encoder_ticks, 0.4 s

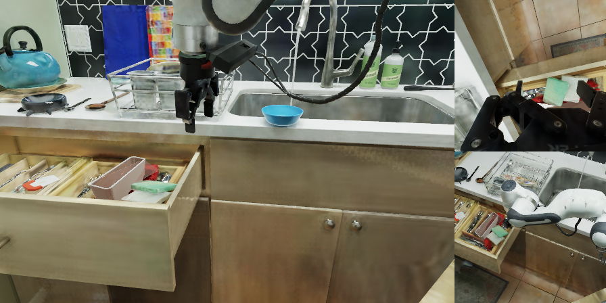R joints 14 27 19 -93 -20 122 14, 615 321 46, 13 -11 -99, -43 89 -16, 84. Camera 40 709 271, 71 -58 -39, -63 -78 0
2209,2351,2265,992,1821,3438,2211,84

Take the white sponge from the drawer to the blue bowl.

2243,2473,2281,1146,1864,3392,2233,88
